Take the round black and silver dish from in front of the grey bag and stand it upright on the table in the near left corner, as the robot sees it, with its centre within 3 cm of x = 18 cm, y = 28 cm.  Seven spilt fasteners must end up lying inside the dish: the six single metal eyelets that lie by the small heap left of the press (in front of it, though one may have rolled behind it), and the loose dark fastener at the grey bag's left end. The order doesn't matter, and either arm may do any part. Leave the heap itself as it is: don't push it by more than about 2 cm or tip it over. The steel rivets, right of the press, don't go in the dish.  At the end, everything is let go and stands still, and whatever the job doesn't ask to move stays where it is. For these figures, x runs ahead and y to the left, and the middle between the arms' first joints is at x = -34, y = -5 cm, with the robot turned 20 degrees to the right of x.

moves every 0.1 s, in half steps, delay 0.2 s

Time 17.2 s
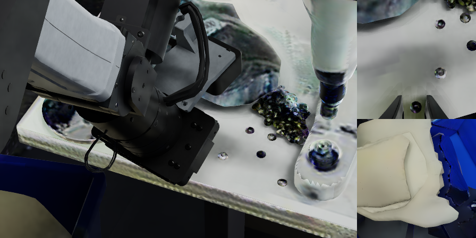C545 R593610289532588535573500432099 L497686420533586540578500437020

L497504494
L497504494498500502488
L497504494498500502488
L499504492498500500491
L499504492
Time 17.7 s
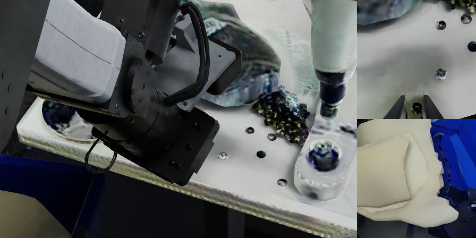C545 R593610289532588535573500432099 L497686421532585541578500438012

L499504492
L499504492
L502482498502502498500
L502460502508502497500
L505440505513502494500
L507420511519502492500
L509420521521500491500
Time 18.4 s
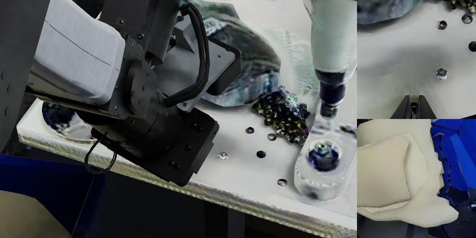C545 R593610289532588535573500432099 L497686420532585541578500438008

L511426529521500491500
L511442525517500492500
L509450523515500494500
L509450525515500494500
L509450525515500494500
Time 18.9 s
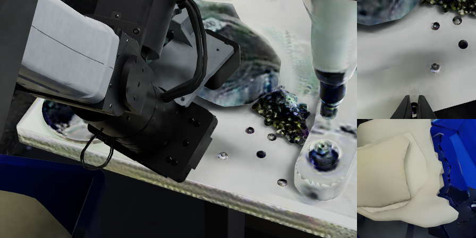C545 R593610289532588535573500432099 L497683419533585542578501438008

L509452523515500494500
L509462521511500495500
L506474519510500497500
L506486513506500497500
L503494508
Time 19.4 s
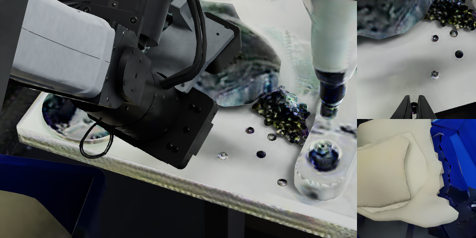C545 R593610289532588535573500432099 L497678421534582546578503438008

L500498504
L500498504
hold
hold
hold
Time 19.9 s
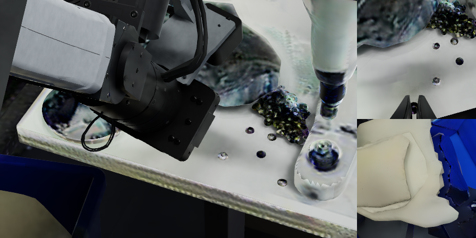C545 R593610289532588535573500432099 L498677422535581548578503438008

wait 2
L479500512
L457498527
L434500540496502502500
L421510543493504505500
L429526528487506506500
L434542518481510506500
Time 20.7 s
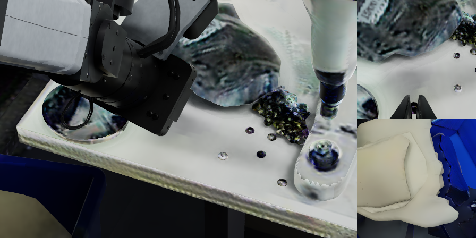C545 R593610289532588535573500432099 L491672429535578552580504440008

L433546514479510507500
L445542510481510506500
L447542508481508506500
L456544501480510504500
L462544500482508502500
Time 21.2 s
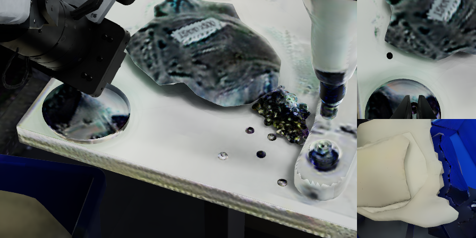C545 R593610289532588535573500432099 L477672438532580551580505441008

L465550494482508502500
L473552491484506502500
L481550490484506502500
L486546487486506500500
L492544485486506500500
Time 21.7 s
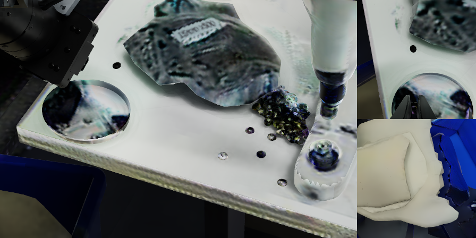C545 R593610289532588535573500432099 L470675442531582548579505439008

L496546480484506500500
L497550478484504500500
L497550478484504498500
L497550476484504498500
L497550476484504498500
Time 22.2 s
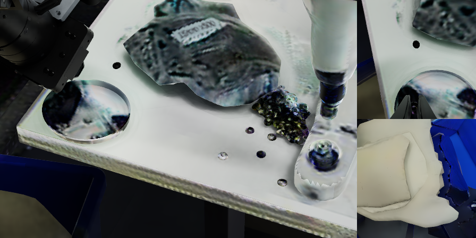C545 R593610289532588535573500432099 L469677443532583546579504438008

L497546478484502500500
L495542478486502500500
L495538478486502500500
L496538480486502500500
L495538478486502500500
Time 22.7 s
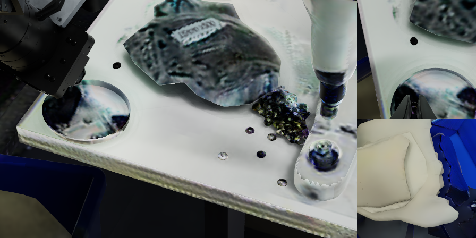C545 R593610289532588535573500432099 L469679442532584544578503438008

L496538480486502500500
L496532480488502499500
L498520486492502499500
L501506492
L502502496
hold
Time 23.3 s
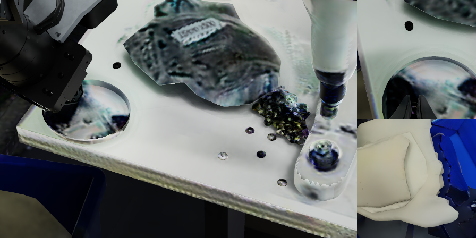C545 R593610289532588535573500432099 L469683440532586539578499438008

hold
hold
hold
L500486502504500500513
L501470506508500501513
L499448510514500500509
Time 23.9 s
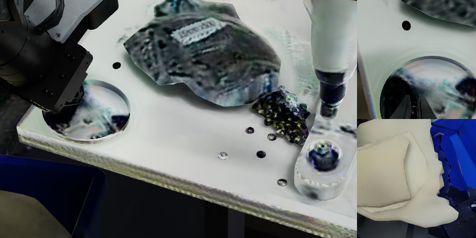C545 R593610289532588535573500432099 L469683440533586539578499437010

L500424514520500500500
L519424504518500500500
L538432494516500500500
L562456477510500499500
L579476467
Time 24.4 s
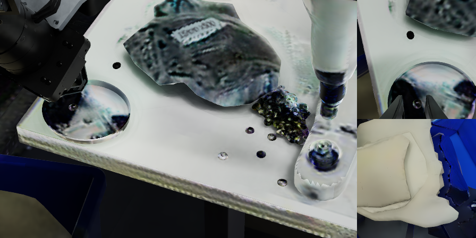C545 R593610289532588535573500432099 L469678441533584543578502437020

L569480472506496499500
L564476478508492499500
L564470482510490499500
L566472482512490499500
L572476480512490499500
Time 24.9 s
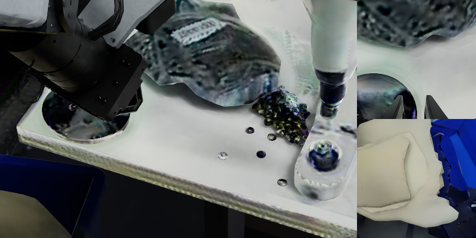C545 R593610289532588535573500432099 L484678432535585539575499434020

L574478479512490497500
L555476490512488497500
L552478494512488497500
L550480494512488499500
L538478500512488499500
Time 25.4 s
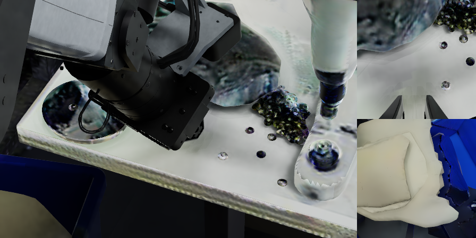C545 R593610289532588535573500432099 L498680425536585538574498433020

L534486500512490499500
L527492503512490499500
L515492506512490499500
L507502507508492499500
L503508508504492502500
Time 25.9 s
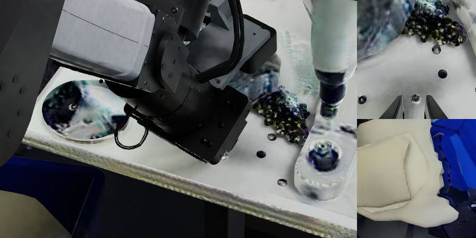C545 R593610289532588535573500432099 L505682422535585539576499435020

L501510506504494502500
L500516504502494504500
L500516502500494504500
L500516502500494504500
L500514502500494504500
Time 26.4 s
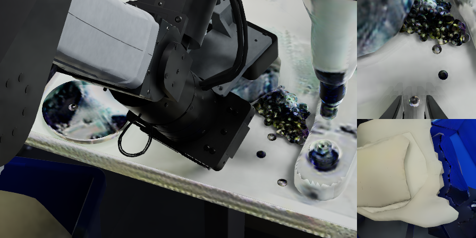C545 R593610289532588535573500432099 L506684422535585540577499436020

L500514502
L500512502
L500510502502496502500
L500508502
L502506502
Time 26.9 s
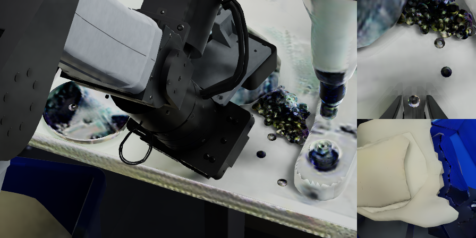C545 R593610289532588535573500432099 L505686421534586538577498436020

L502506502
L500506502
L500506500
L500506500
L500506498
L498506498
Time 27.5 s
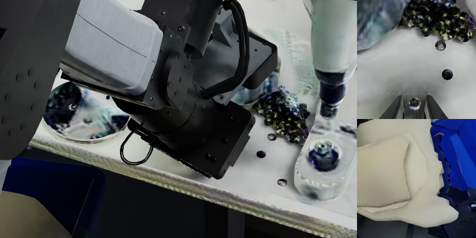C545 R593610289532588535573500432099 L505686422534586539577499436020

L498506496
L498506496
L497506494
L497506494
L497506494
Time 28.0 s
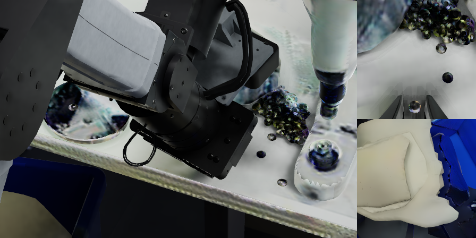C545 R593610289532588535573500432099 L506686422533585541578500437020

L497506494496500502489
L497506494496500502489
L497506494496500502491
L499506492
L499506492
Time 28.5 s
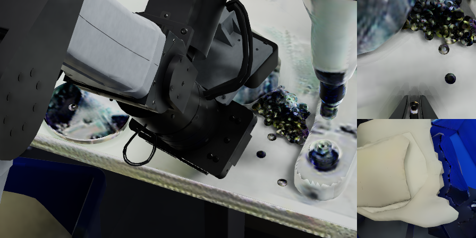C545 R593610289532588535573500432099 L505686423532585541578501438009

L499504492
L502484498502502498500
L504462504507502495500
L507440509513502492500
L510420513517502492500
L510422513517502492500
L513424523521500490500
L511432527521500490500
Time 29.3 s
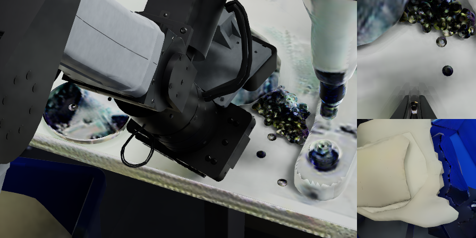C545 R593610289532588535573500432099 L505686421532586540578500438008

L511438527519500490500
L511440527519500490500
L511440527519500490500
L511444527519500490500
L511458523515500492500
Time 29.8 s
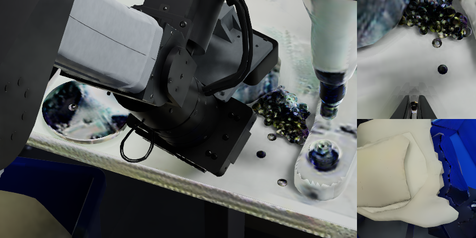C545 R593610289532588535573500432099 L505683421532585541578500437008

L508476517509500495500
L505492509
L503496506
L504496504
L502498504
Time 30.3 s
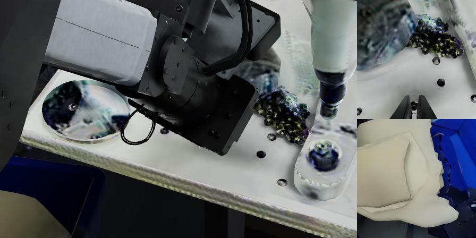C545 R593610289532588535573500432099 L506677423535581547578502437008

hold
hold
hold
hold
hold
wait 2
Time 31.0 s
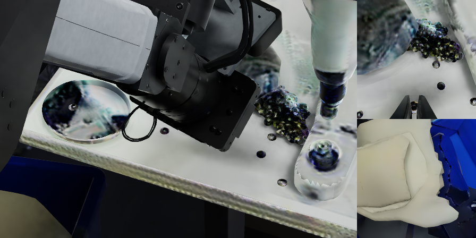C545 R593610289532588535573500432099 L507676424536581547578502437008

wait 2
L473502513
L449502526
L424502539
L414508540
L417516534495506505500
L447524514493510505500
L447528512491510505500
